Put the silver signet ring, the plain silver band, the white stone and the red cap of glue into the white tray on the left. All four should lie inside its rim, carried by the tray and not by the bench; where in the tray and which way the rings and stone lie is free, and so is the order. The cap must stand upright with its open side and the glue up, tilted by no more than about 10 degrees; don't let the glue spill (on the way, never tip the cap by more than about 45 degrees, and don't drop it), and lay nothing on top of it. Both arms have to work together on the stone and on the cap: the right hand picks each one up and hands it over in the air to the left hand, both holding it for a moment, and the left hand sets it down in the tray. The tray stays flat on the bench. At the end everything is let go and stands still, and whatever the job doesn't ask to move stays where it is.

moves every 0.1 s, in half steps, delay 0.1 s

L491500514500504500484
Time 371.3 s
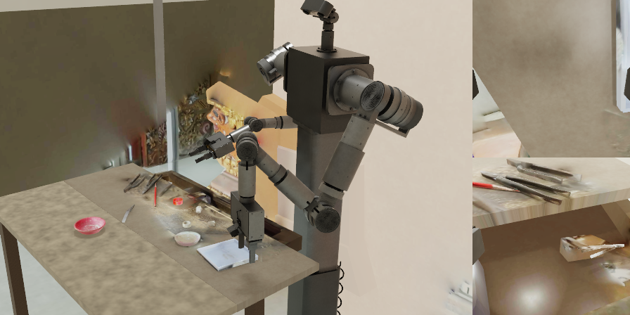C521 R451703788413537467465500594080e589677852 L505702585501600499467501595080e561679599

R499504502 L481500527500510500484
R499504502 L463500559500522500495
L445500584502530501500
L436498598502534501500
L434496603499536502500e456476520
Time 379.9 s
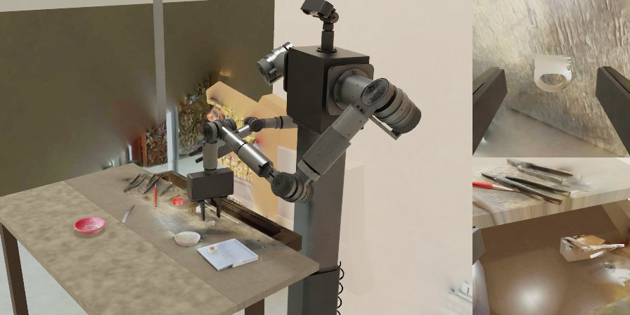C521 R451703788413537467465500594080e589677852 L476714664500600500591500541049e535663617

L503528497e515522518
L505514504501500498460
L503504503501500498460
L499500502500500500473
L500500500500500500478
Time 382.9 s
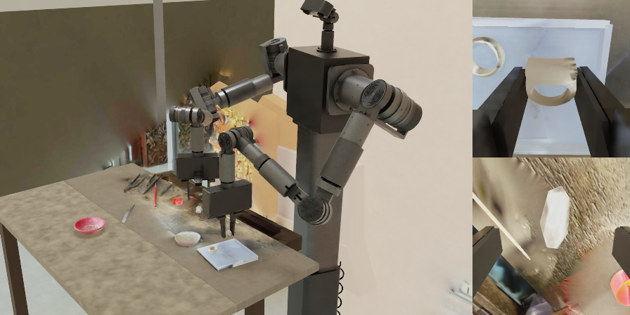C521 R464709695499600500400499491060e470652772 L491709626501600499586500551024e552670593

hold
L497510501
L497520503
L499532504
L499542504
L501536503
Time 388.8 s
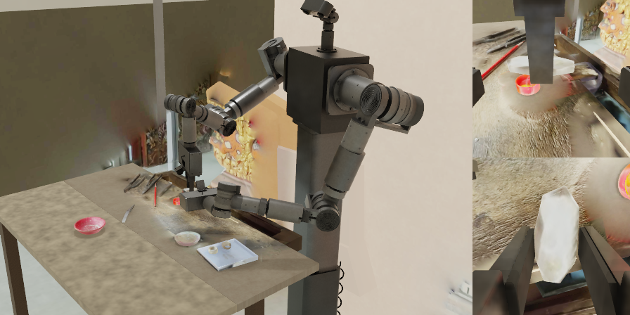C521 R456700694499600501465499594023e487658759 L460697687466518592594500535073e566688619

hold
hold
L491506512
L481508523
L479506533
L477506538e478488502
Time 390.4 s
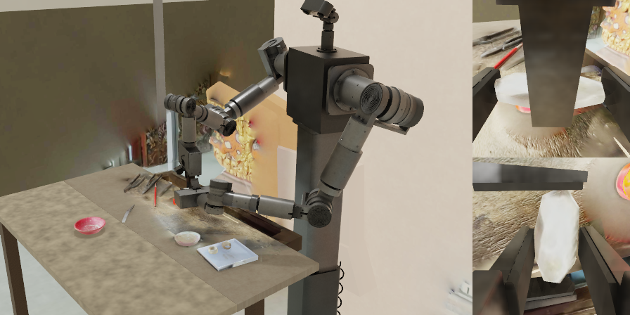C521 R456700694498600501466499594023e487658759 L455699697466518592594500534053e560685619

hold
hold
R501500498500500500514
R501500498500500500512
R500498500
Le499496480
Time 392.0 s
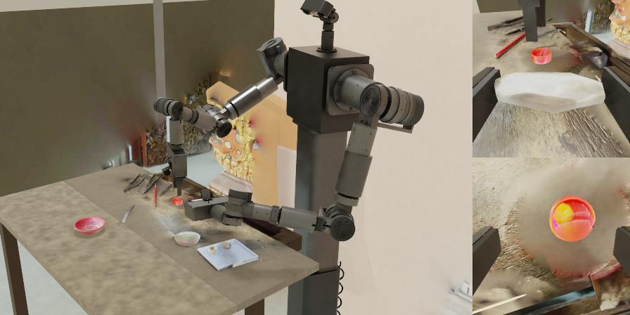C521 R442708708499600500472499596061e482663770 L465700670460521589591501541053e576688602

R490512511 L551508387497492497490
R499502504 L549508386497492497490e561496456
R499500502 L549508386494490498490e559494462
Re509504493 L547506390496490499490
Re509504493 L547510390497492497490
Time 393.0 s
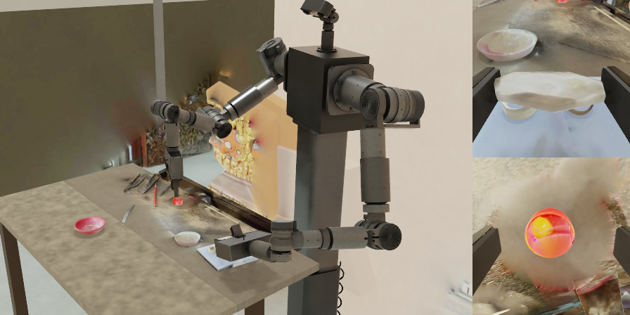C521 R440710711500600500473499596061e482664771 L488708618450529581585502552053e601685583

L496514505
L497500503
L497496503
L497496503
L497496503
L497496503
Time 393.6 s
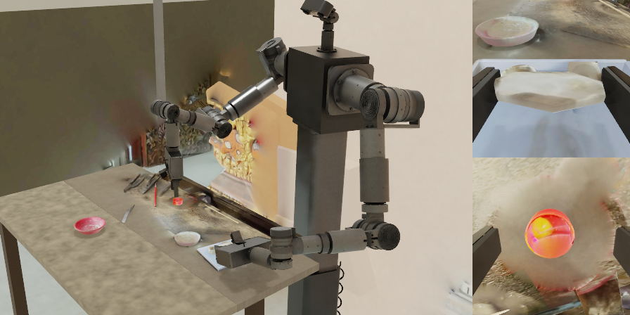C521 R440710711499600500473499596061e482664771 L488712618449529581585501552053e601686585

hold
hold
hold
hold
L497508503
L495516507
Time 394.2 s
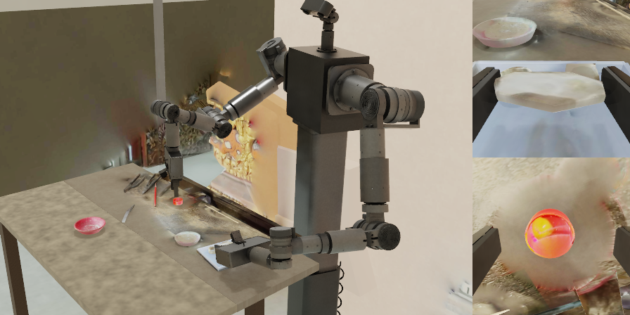C521 R440710711499600500473499596061e482664771 L488712618450528582585501552053e601686584

L496518505
L499516502
L500508500501500498514
L500502500501500498514
L500500500500500500505
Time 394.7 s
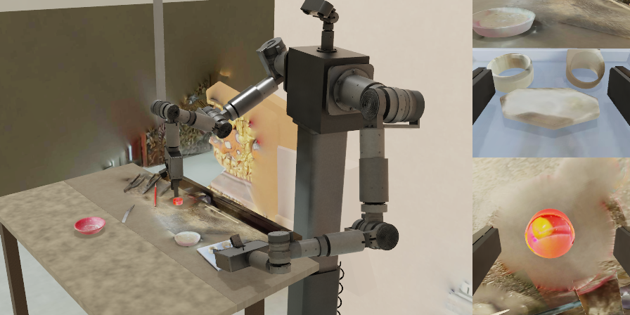C521 R440710711500600500473499596061e482664771 L488715619450528582585500552064e600686585

hold
hold
hold
R507506498500502500494 L500488500
R514514497500502500494 L498478499
R514530497 L500458500
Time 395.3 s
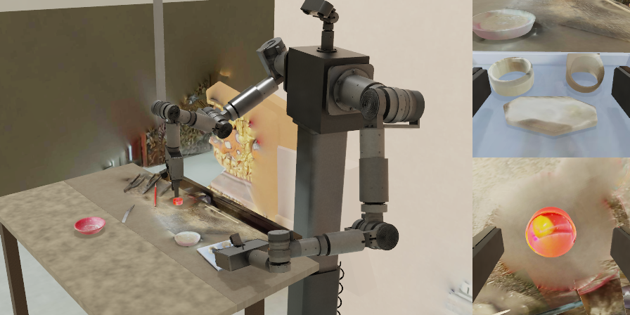C521 R441711711500600500474499597058e483665771 L488714619450528582585500552066e600686585

R511542500 L500442500
R508534501 L500454500
R504526501 L500470500
R500512500500500500470 L500484500
R499502502500500500470 L501496498
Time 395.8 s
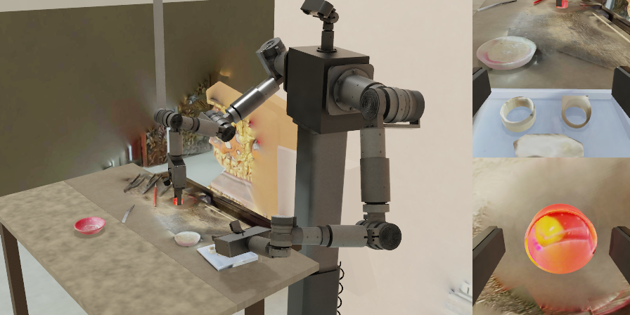C521 R443718710500600500474500597047e486668772 L488704620450529582586500552066e601685583

R499500502500500500489
R500502500500500500493
R500500500500500500493
R502500501500500500493
R500486500 L494494517502500501490
R500472500 L488490532502502501490
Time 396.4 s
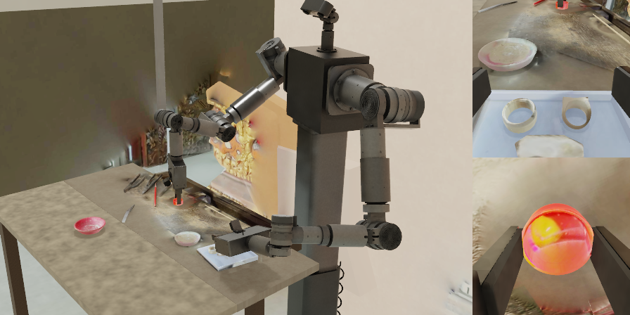C521 R443718710500600500474500597034e486668772 L487703620450528582585500552063e600685583

R501446498 L476478564502506501500
R501424496 L462468590503508503500
R517424470499496502490 L458470608505510504500
R535432451499492502490 L454474617505510504500
R550462435499490502490 L453484621505510504500e436518570
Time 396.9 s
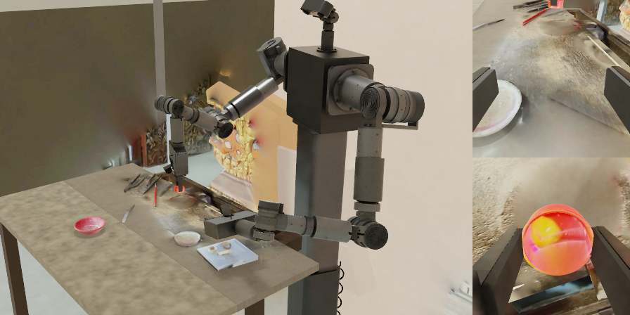C521 R446703707500600501472499596034e484663768 L479698640454526585588500547058e592687590

R554488428499490502490 L452492623508510503500e433516577
R545498446500490500490 L449490626508510503500
R530498464500494500490 L452494625505512504500
R514498484 L454496617505512504500
R503500497 L457496610506510502500
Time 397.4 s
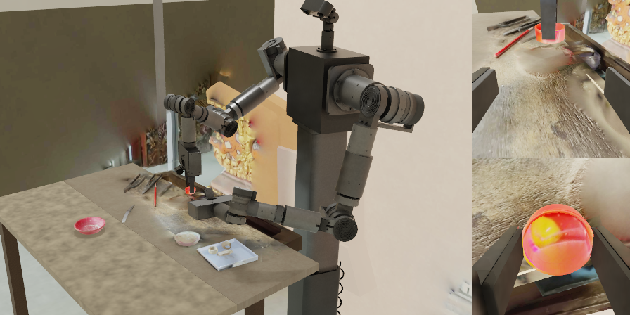C521 R456700695500600501466499594034e488659758 L466697672462521590592500539058e576689606

L468494580506506502500e456492550
L481494551e473494533
L491496524
L499498508
hold
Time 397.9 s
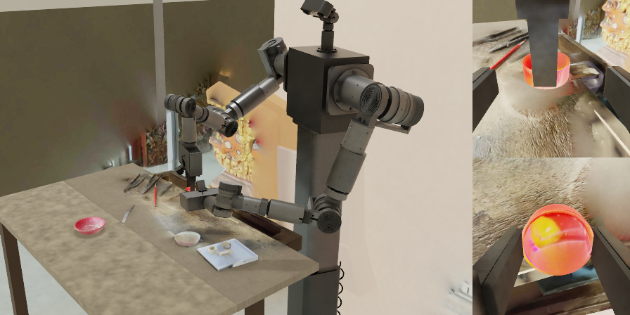C521 R457700694500600501466499594034e488659758 L460696687465518592594501535058e567688615

hold
L493506512
L487512523
L484510532
L482508538e476488508
L485504535e478488501
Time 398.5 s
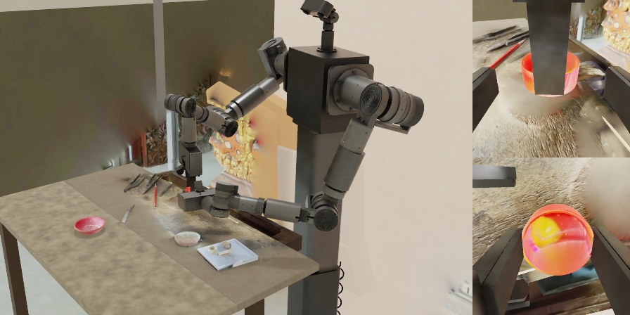C521 R457700694500600501466499594034e488659758 L458699692465518592593500536058e565687618

L492502527
L496500516500502500469
L498500506500502500469
L500500500500500500488
L500500500500500500493e498498489
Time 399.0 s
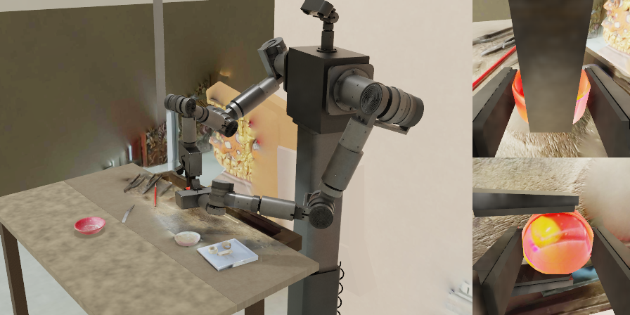C521 R456700694499600501466499594034e488659758 L456699696466518592594501535035e562686618

L500500500500500500493e498496489
L501502498500500500493
hold
hold
R501498498500500500514
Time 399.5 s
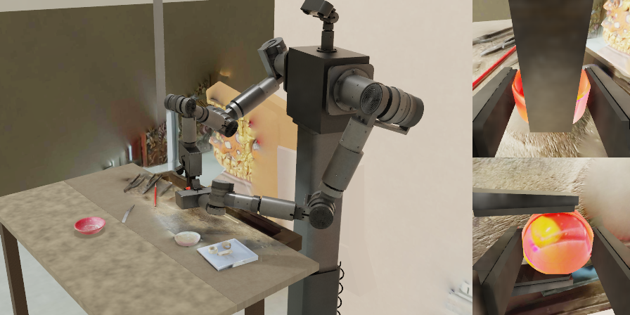C521 R456700695499600501466499594034e488659758 L456699696466518592594501535035e562685617

R500498500500500500511
hold
hold
R500484500 Le496494482
R500470500 Le496494477
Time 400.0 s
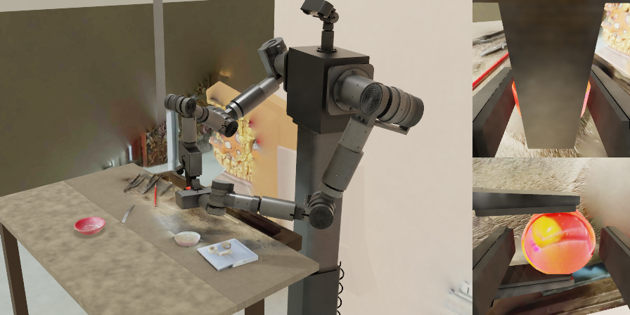C521 R456700694499600501466499594046e488658758 L456699697465518592594500535035e562685616

R494458517498500499515 L509504482
R485452535500500500515 L514500469498498499490
R473466556 L525504439496494499490
R469480572 L538506414498494499490
R473490560 L544510399497494497490
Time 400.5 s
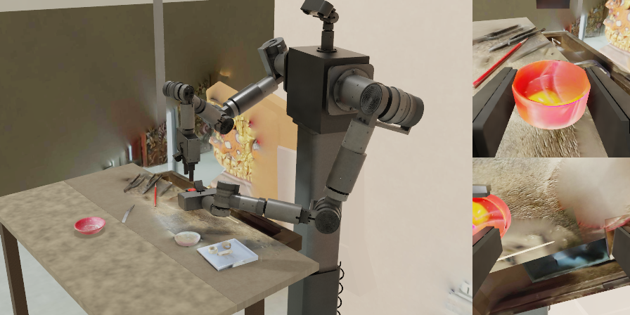C521 R454690703499600501465499594060e484657761 L459699687464519591593502537035e567686609

R480494542 L545510395497492497490
R490498520 L545510395496492499490e565508452
R495500507 L547510396497494497490e561504456
L546506398499492497490
L545506397496492499490
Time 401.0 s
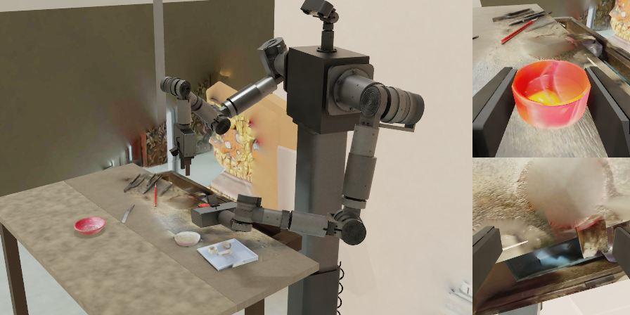C521 R450688710499600501466499594060e481659766 L471701659458523588591501542035e582688596

L545506397496494499490
L545502397497492497490
L545504397497492497490e549490465
L544506399496494499490e545488470
L539504399498492499490
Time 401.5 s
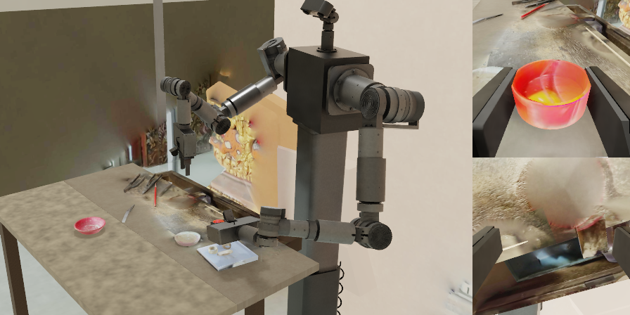C521 R450688710499600501466499594060e481659766 L484702632453526585588501548035e596686585

L543506396499492497490
L534520419499494497490
L522530440498496499490
L510532472
L499534491
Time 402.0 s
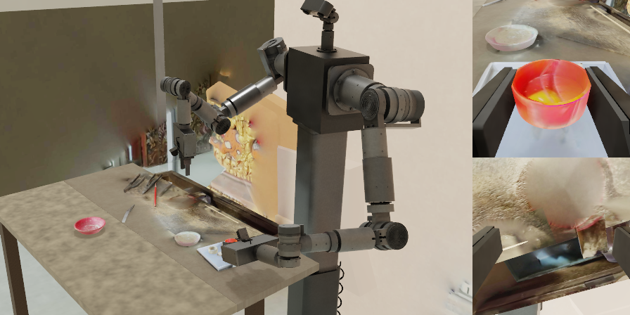C521 R450688710499600501466499594060e481659766 L493707611450529582585502552035e604683580

L496516500e492506510
L495500502e495504507
L494494504
L497494503
L495494502
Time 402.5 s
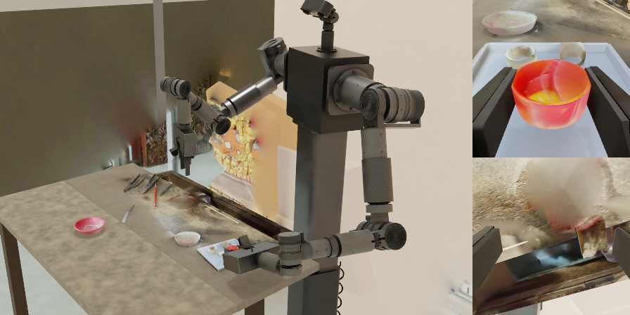C521 R450688710499600501466499594060e481659766 L494711610450528582585501552035e604684581

L495496502
hold
hold
hold
hold
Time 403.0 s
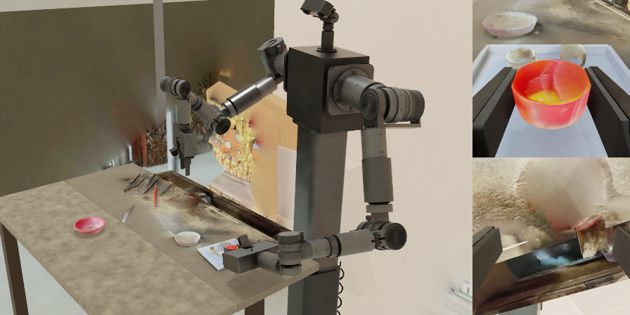C521 R450688710499600501466499594060e481659766 L493711610450528582585501552035e604684581

L499512497
L499526497
L498524499
L499516502
L499508502501500498515
L500502500501500498515
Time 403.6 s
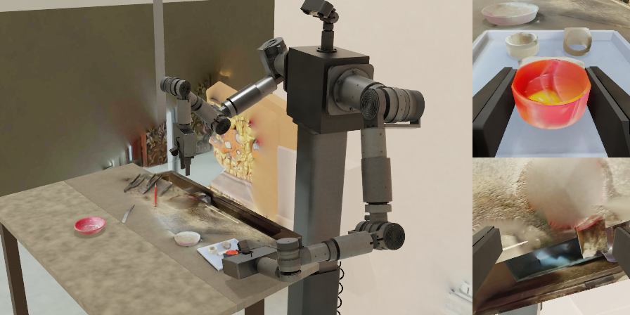C521 R450688710499600501466499594060e481659766 L493715610450528582585501552039e603684581

L500498500500500500505
hold
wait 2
L500488500
L500478500
L501460498
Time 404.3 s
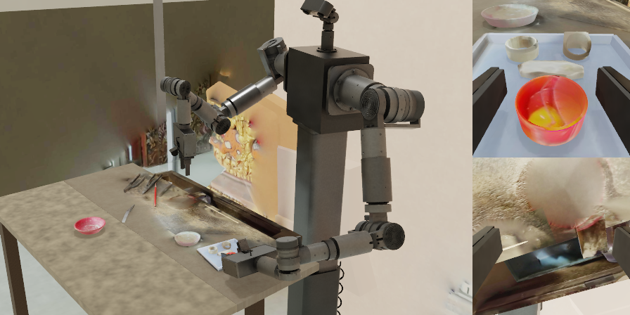C521 R450688710499600501466499594060e481659766 L493714610450528582585500552049e603684581

L501442496
L510442485499500502512
L517446472499500502512
L516464474
L512478479
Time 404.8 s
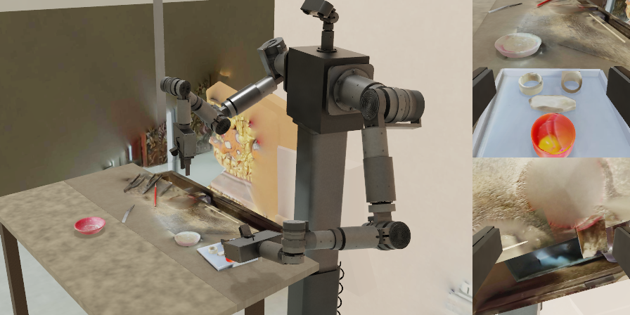C521 R450688710499600501466499594060e481659766 L495700607449528582585501552061e605681577

L506490489
L501498496e498504506
Le497506508
hold
hold
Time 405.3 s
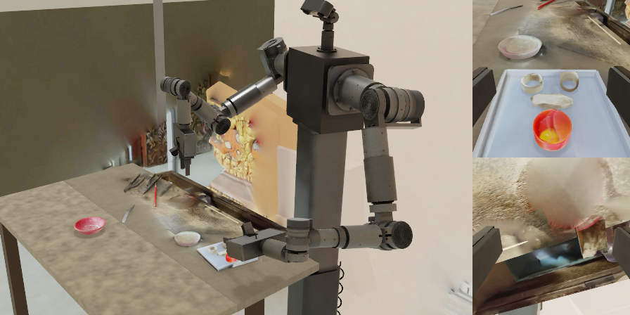C521 R450688710499600501466499594060e481659766 L496698605450528582585501552061e606681576

hold
hold
hold
hold
hold
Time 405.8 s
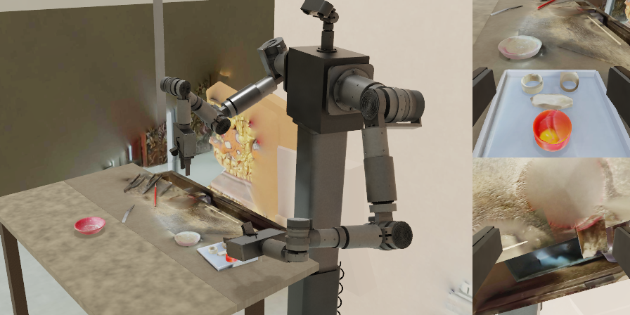C521 R450688710499600501466499594060e481659766 L496698605449528582585501552061e606681576

hold
hold
hold
hold
hold
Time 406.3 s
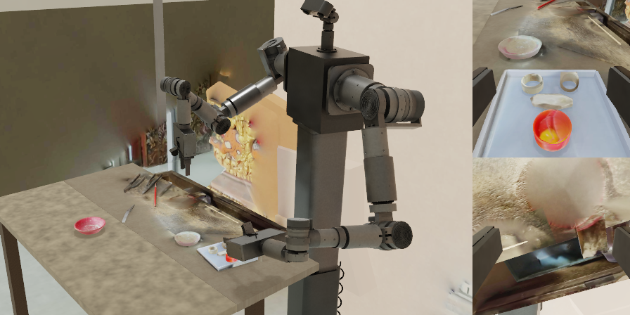C521 R450688710499600501466499594060e481659766 L496698605449528582585501552061e606681576

hold
hold
hold
hold
hold
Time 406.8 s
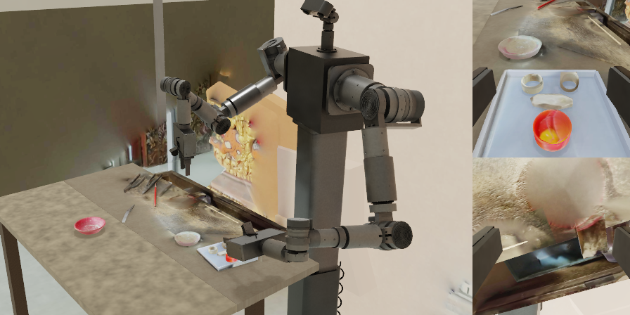C521 R450688710499600501466499594060e481659766 L496698605449528582585501552061e606681576

done
